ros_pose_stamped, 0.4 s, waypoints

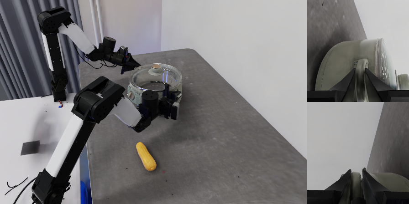R 512 43 115, 86 51 -2, -1 -2 -100, 13. L 398 313 117, 86 -43 -28, 15 -31 94, 13. Camera 199 -708 692, 21 77 -61, 97 -26 0
right_pose: {position: {x: 0.5118, y: 0.0429, z: 0.1150}, orientation: {x: -0.622, y: 0.347, z: -0.351, w: 0.607}}
right_gripper: {position: 0.0128}
left_pose: {position: {x: 0.3979, y: 0.3128, z: 0.1172}, orientation: {x: 0.721, y: 0.345, z: 0.368, w: 0.475}}
left_gripper: {position: 0.0128}

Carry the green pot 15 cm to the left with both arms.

right_pose: {position: {x: 0.5112, y: 0.0444, z: 0.1696}, orientation: {x: -0.581, y: 0.332, z: -0.367, w: 0.646}}
right_gripper: {position: 0.0000}
left_pose: {position: {x: 0.4046, y: 0.3138, z: 0.1635}, orientation: {x: 0.709, y: 0.305, z: 0.412, w: 0.485}}
left_gripper: {position: 0.0000}
